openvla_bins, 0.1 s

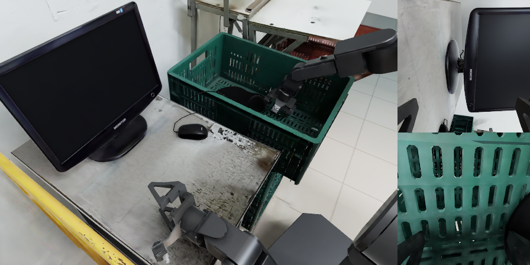R 341 -94 1152, -16 57 80, -81 -54 22, 82. L -96 159 614, -80 -32 51, -14 -73 -67, 99. Camera 677, 0 -67 -75

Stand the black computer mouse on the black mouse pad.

128 126 125 128 127 129 255 128 128 128 128 128 128 254
